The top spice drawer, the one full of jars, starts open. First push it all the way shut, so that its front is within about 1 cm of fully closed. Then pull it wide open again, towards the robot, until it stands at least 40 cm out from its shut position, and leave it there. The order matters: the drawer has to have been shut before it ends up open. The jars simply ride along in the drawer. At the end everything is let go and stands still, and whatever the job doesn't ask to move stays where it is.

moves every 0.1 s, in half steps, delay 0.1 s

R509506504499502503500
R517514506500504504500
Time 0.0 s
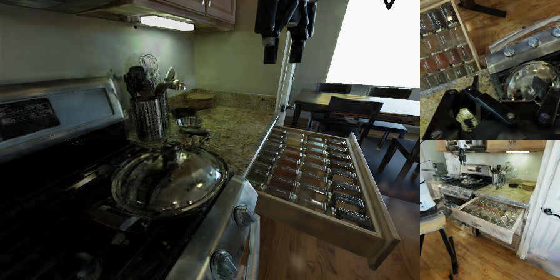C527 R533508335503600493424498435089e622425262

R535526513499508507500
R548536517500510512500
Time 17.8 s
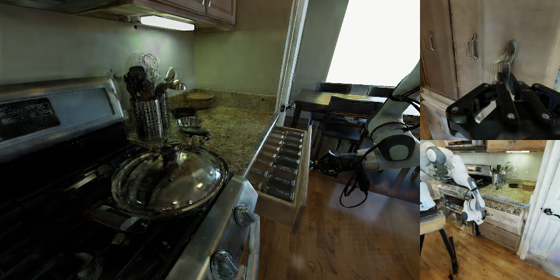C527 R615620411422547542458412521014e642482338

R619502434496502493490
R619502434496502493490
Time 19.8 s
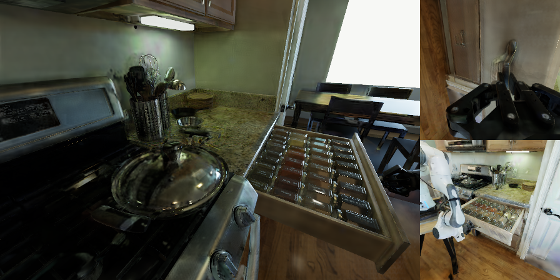C527 R663621385424549543457413523014e664482331

R503500494
R502500495
R502500495
R503500494
R503500494
R502500495
R502500495
R502500495
R502500495
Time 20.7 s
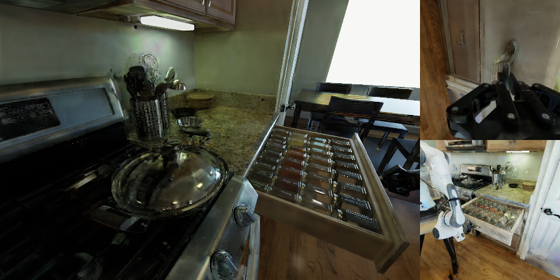C527 R663621385424549543457413523014e664482331

R502500495
R502500495
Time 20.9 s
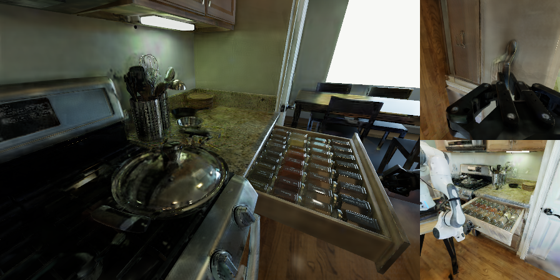C527 R663621385424549542456413522014e664482331

R503500496
R503500496
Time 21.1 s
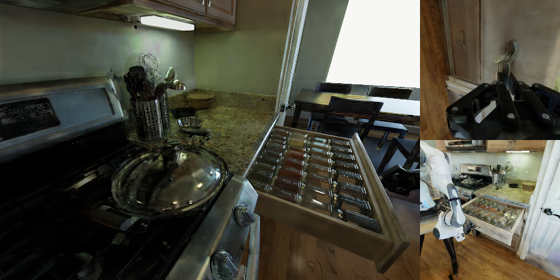C527 R663621385424549542456413522014e664482331

R503500496
R503500496
R501500497499500498518
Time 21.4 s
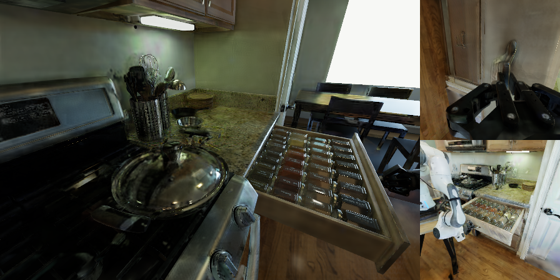C527 R663621385424549542456413522014e664482331

R498502501499500498518
R508498498499500498533
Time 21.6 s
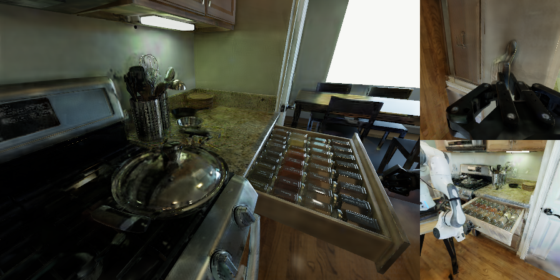C527 R664621385424549542456413522018e664482331

R513496499500502500524
R520494498500504500536
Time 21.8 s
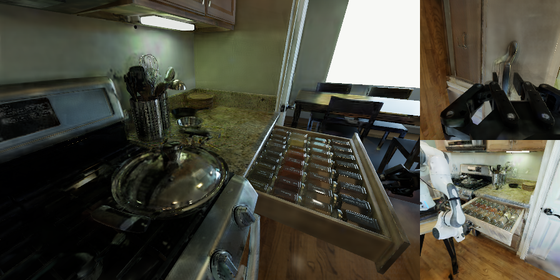C527 R665621384424550541455414522037e664482331

R522492499501504502526
R523490501501504502518
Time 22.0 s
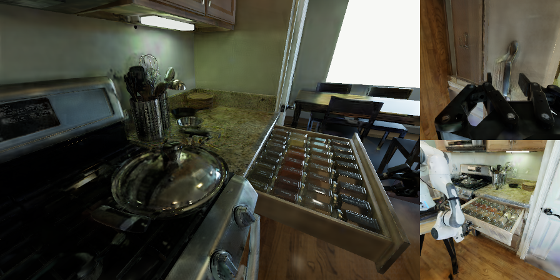C527 R667620383424551540454414522054e665481330

R518492504502504504508
R514494508502504504521
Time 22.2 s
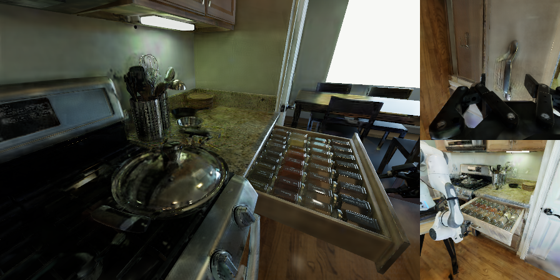C527 R669619382424551540454414522068e666481330

R512496509500504504521
R512498509499504503518
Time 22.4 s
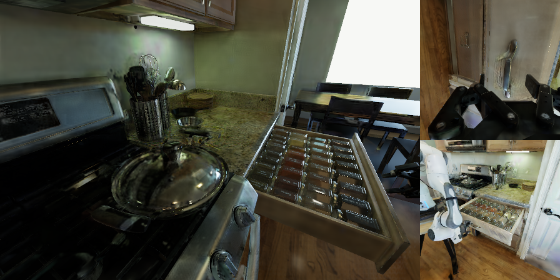C527 R670619381424551541454414522075e666481329

R513498511499504503508
R511498512
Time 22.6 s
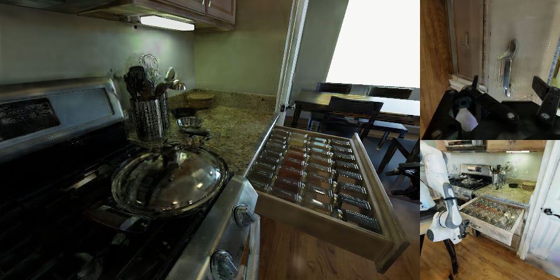C527 R672618381424551540454414522089e667481329

R506500515
R502500515500504504500
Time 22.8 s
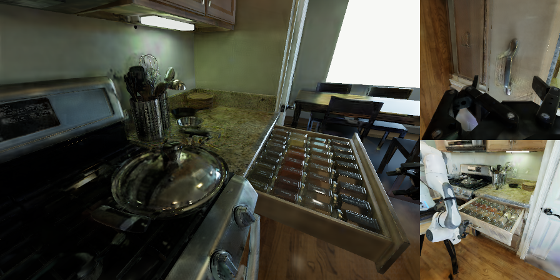C527 R673618381424551540454414522089e667481329

R497502515500504504500
R497502515500504504500
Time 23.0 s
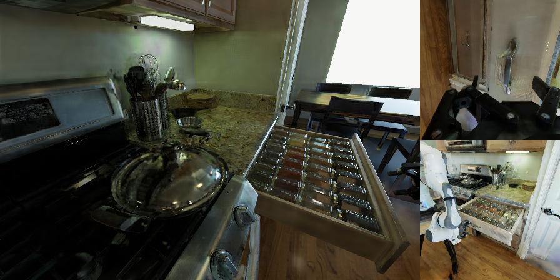C527 R673618381424551541454414521089e667481329

R497504515499504503500
R497504515
R497504515
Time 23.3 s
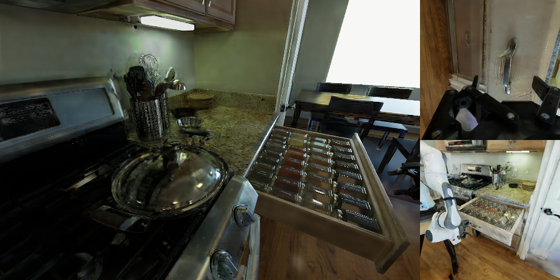C527 R673618381424551541454414521089e667481329

R496506514
R497506511
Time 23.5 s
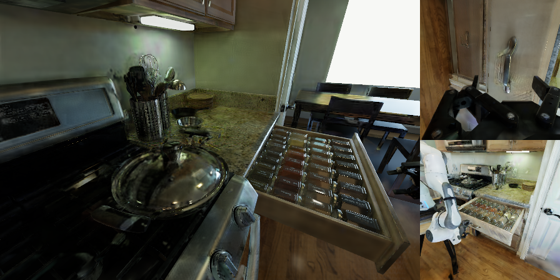C527 R673618381424551541454414522089e667481329

R498508508
R500508504
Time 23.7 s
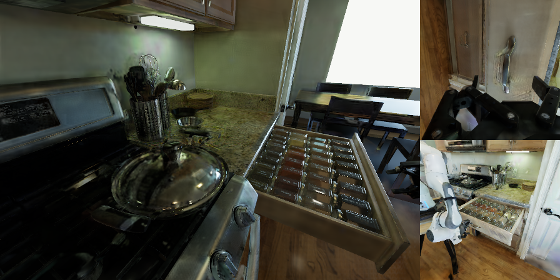C527 R672617382424550541455414522089e667481329

R502508504
R504506503
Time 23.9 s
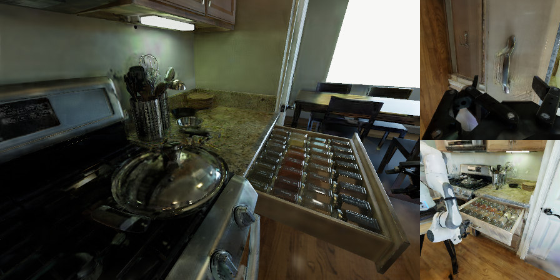C527 R672618382424550541455413522089e667481329

R503504501
hold
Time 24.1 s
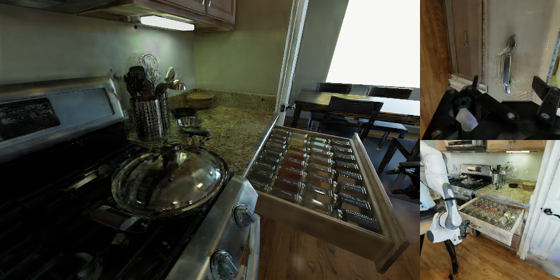C527 R672618383424550542456413523089e668482329

hold
hold
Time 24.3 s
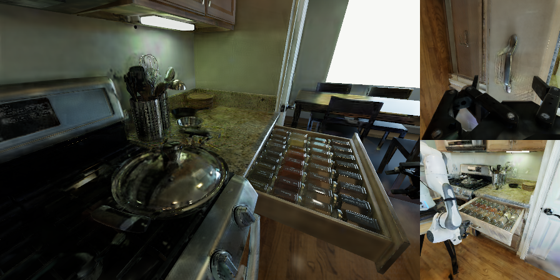C527 R673618383424550542456413523089e668482329

hold
hold
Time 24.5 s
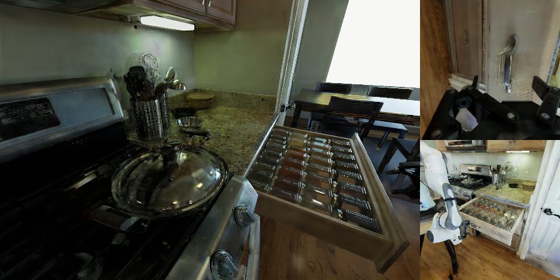C527 R673618383424550542456413523089e668482329

hold
hold
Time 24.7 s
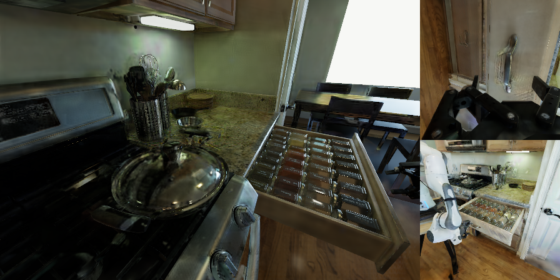C527 R673618383424550542456413523089e668482329

hold
hold
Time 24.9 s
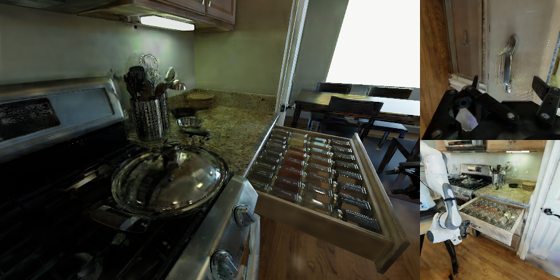C527 R673618383424550542456413523089e668482329

hold
hold
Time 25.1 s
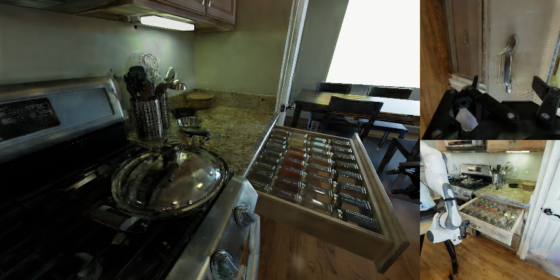C527 R673618383424550542456413523089e668482329

hold
hold
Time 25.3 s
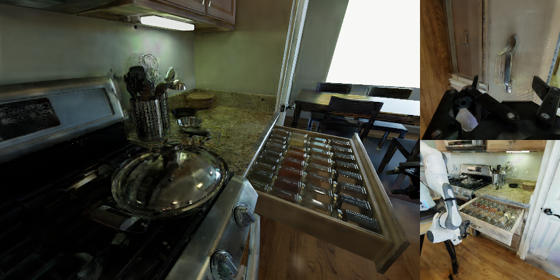C527 R673618383424550542455413523089e668482329

done
